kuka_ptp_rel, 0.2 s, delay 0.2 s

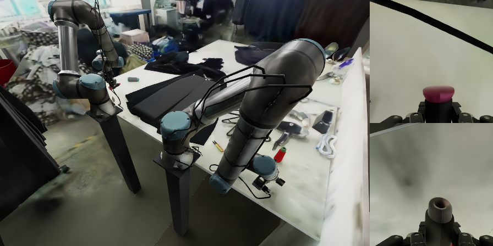R joints -4 -47 144 -195 -54 -76, 264 -690 84, 58 -15 -80, 25 97 0, 36. L joints 130 -52 115 -154 -90 33, 328 745 80, 0 0 -100, -11 99 0, 37. Camera -368 -633 847, 60 46 -66, 61 -79 -1

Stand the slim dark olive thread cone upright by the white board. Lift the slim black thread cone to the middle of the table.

R: PTP_REL {A1 8.79, A2 -6.11, A3 -3.69, A4 3.15, A5 -9.58, A6 2.77}
R: GRIP(0.1)
L: GRIP(0.0)
